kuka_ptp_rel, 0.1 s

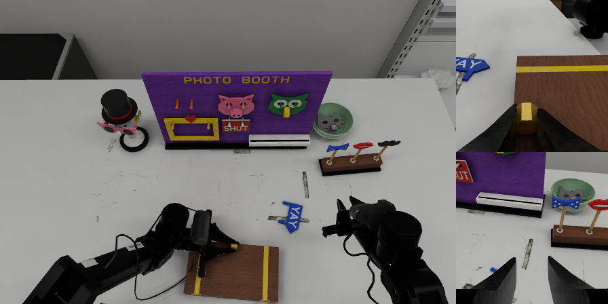R joints 10 46 52 -37 -3 -1, 269 -263 205, 85 16 -50, 18 -98 0, 27. L joints -36 88 31 28 54 28, 199 -1 62, -8 -95 -30, -100 8 1, 17. Camera 5 0 908, 49 1 -87, 1 -100 -1

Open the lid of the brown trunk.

R: GRIP(28.1)
L: PTP_REL {A1 -0.25, A2 -1.23, A3 -0.29, A4 0.04, A5 -0.80, A6 1.20}
L: GRIP(0.0)
